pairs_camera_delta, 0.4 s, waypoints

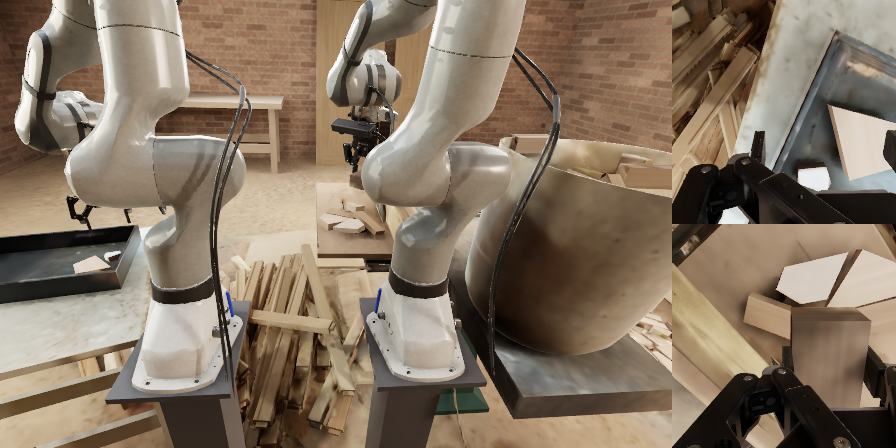R 82 -148 1034, -3 88 47, -81 -30 50, 51. L -618 10 919, 11 94 31, -77 28 -58, 85. Camera 599, 4 -88 -46

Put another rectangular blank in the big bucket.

R: position x=+96 y=-49 z=-112 rotation rx=-0.8 ry=+19.9 rz=+10.6 grip=-40 | L: position x=+116 y=-94 z=-8 rotation rx=+5.0 ry=+17.3 rz=+13.0 grip=+1
